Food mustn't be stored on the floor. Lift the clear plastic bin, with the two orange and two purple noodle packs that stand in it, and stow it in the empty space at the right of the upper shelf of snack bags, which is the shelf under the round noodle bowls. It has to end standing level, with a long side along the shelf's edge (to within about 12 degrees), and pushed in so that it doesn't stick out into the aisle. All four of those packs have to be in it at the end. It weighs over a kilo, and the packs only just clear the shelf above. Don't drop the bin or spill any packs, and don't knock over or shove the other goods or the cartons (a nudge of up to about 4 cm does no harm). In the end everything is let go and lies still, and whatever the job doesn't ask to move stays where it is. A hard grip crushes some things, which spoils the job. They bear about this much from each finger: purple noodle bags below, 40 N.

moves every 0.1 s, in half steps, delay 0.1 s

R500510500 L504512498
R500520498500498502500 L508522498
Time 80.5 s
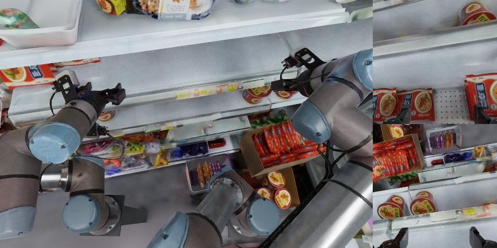C566 R583643345499588547400500498087 L437643348502554584400499503088

R500530498 L512534497498500498500
R500534498502496504500 L514540497
R500538498502496504500 L516544495496498498500
R500540498502496504500 L516546495
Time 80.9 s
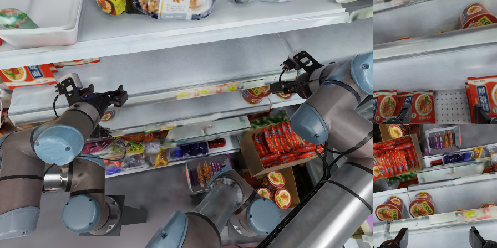C566 R583646345497588547400499497087 L438646347502554584400499503088

R500540498502496504500 L518548495
R500540498502496504500 L518548495496498498500
R500540496502496504500 L520548495
R500540496502496504500 L520548495
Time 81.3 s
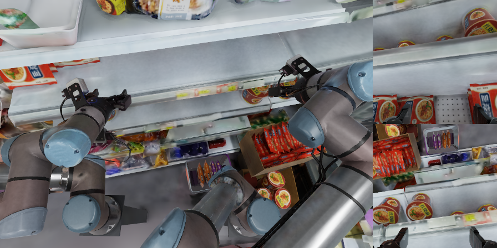C566 R583651345495588548400497496087 L440651347502555583400500502088

R500542496502496504500 L522548495496498498500
R500542496502496504500 L522548495
R500542496502494504500 L522546495
R500542496502494504500 L522546497496498498500
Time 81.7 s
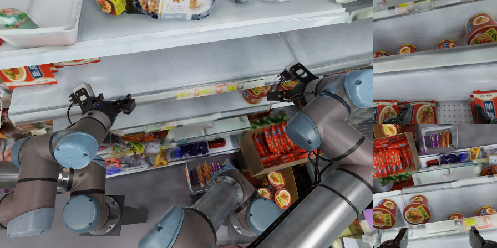C566 R583656344492587548400495494087 L443657346502556583400501501088

R500542496502494504500 L524546497
R500542496502496504500 L524546497
R500542496502496504500 L524546497496498498500
R500542496502496504500 L524548497
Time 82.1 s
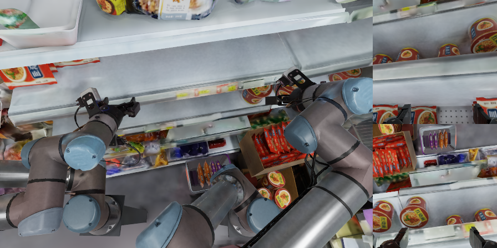C566 R583661344490587548401493491087 L445662346501557582400502501088

R498542496502496504500 L524548497496496498500
R498542496502496504500 L522548497
R498542496502496504500 L522546497496496498500
R500542496502496504500 L522546497
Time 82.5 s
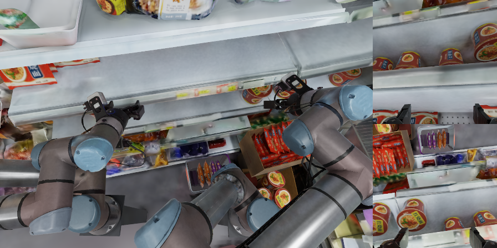C566 R583666343487586549401491490087 L448668346501558581400502499088

R500542496502496504500 L524546497496496500500
R500542496502496504500 L524546497
R500542496502494504500 L524546497496496500500
R500544496502494504500 L522548497
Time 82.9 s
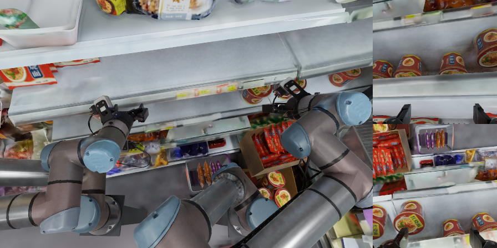C566 R583671343485586549401489488087 L450673345500559581400503498088

R500544496502494504500 L522548497496496498500
R498544498502496504500 L522548499
R498544498502496504500 L522548499496496498500
R498544498502496504500 L522548499496496500500
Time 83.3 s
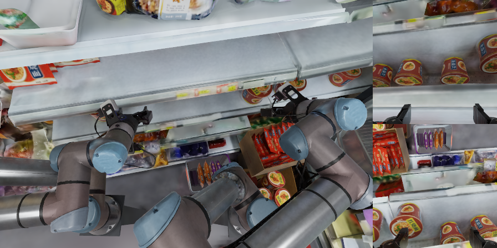C566 R583677342482585549402488486087 L453678345499560580400503496088

R500544496502496504500 L520548499496496500500
R500544496502496504500 L520546499496496500500
R500544496502494504500 L520548499496496500500
R500544496502494504500 L518548499496496500500
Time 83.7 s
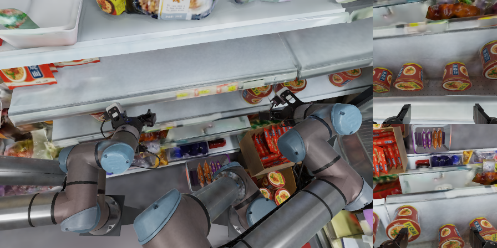C566 R582682342480585549402486484087 L456684345498562579400504495088

R500544496502494504500 L518548499496496500500
R500544496502496506500 L518548499496496500500
R500544496502496506500 L518548501496496500500
R500546496502496506500 L518548501496496500500
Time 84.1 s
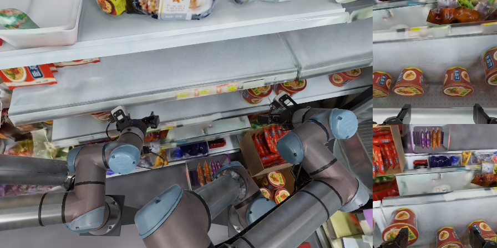C566 R582687341477584549403484482087 L458689345497563578400504493088

R500546498502496504500 L518548501496496500500
R500546498502494504500 L516548501496496500500
R500544498502494504500 L516550499496496500500
R500544498502494504500 L514550499496494500500
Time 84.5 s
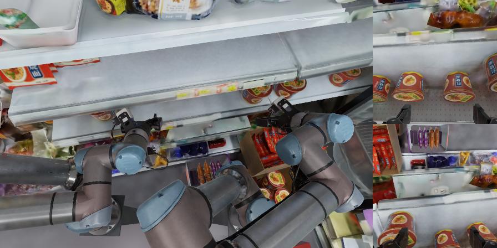C566 R582693341474583549404482480087 L460695345496564577400504492088

R502544496502494504500 L514550499496494500500
R502546496502496506500 L514550501496494500500
R502546496500496506500 L514550501496496500500
R502546496500496506500 L514550501496496500500
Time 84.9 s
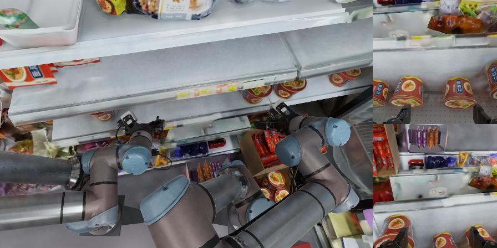C566 R582698341472582549405481477087 L462701345494565576401504489088

R500546498502494506500 L514550501496496500500
R500544498502494504500 L514550501496496500500
R500544498502494504500 L514550501496496500500
R502546498502494504500 L512550501496496502500
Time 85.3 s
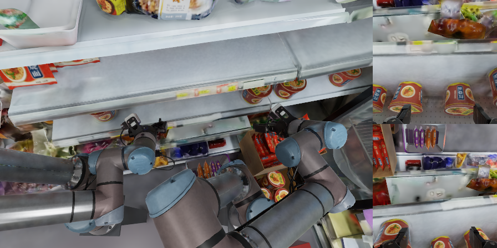C566 R582704340469582549406478475087 L464706345493566574401504488088

R502546496502494504500 L512550501496496502500
R502546496502494506500 L512550499496496502500
R502546496502494506500 L512550499496496502500
R502546496502494506500 L512550499496496500500
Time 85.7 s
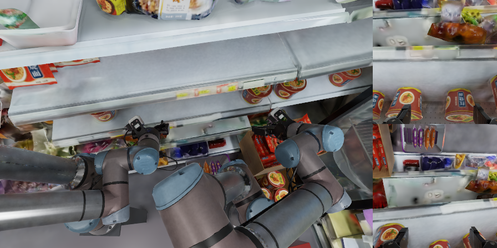C566 R583709340466581548407477473087 L465712345492568573401503486088

R502546498502494506500 L510550498496496500500
R502546498502496506500 L510550500496496500500
R502546498502496504500 L510550500496496502500
R502546498502494504500 L510550498496496502500
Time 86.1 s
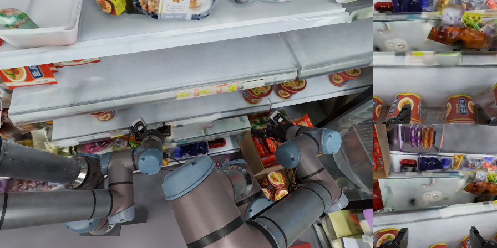C566 R583715339463579548408474470087 L467718345490569572401502485088

R502546496502494504500 L512550499
R502546496502494506500 L512550499496498502500
R502548496502494506500 L512550499496498502500
R502548496502494506500 L512550499
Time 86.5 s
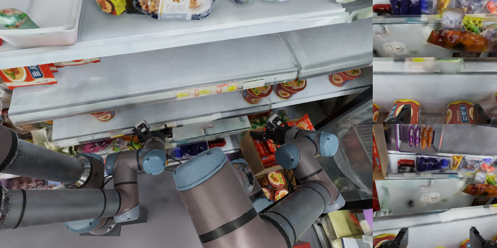C566 R583720339460578547409473468087 L468724345489570571401501483088

R502548498502494506500 L510550498496498502500
R502546498500494506500 L510550498496496502500
R500546498500494506500 L510550498496496502500
R500546496500494506500 L510550498
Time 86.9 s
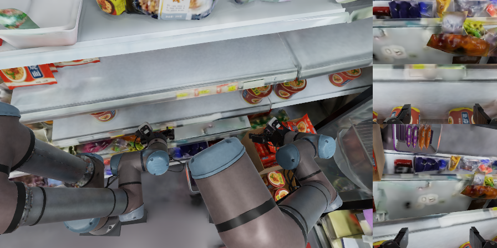C566 R583726339457577547411471466087 L470730345488571570402500482088

R500546496502494504500 L512548499496498502500
R500546496502494504500 L514548499
R500548496502494504500 L514548497496498502500
R500546496502494506500 L514548497
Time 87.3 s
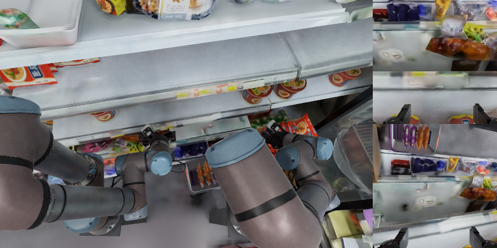C566 R583731338454576546412469463087 L471736345486572568402499481088

R500546496502494506500 L514548497
R502546496502494506500 L514548497496498502500
R500546496502494506500 L514548497
R500546496502494504500 L516548497
